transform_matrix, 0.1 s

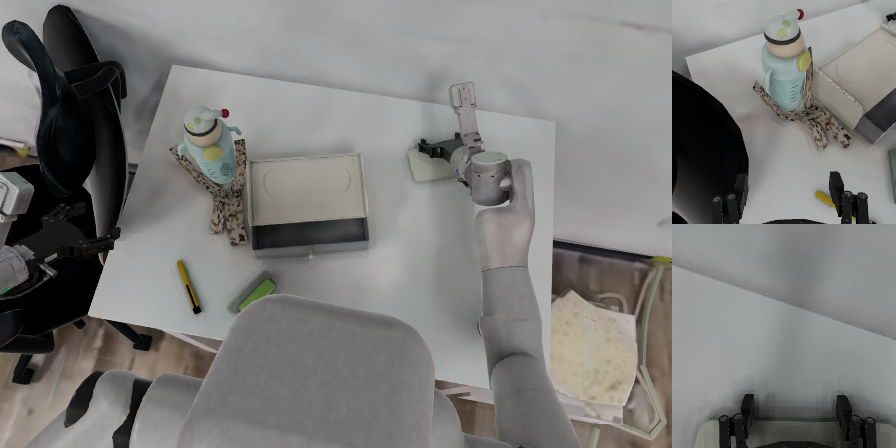R 627 -139 18, 66 25 -70, 36 -93 0, 70. L 258 426 237, 73 -33 -60, -41 -91 0, 70. Camera 46 -2 1001, 34 6 -94, 16 -99 0
right matrix: 0.656 0.358 0.664 0.627 0.252 -0.934 0.255 -0.139 0.711 0.000 -0.703 0.018; gripper: 0.070
left matrix: 0.551 -0.411 0.726 0.258 -0.247 -0.912 -0.328 0.426 0.797 0.001 -0.604 0.237; gripper: 0.070

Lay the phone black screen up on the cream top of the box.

right matrix: 0.668 0.334 0.665 0.596 0.235 -0.942 0.238 -0.153 0.706 -0.003 -0.708 0.015
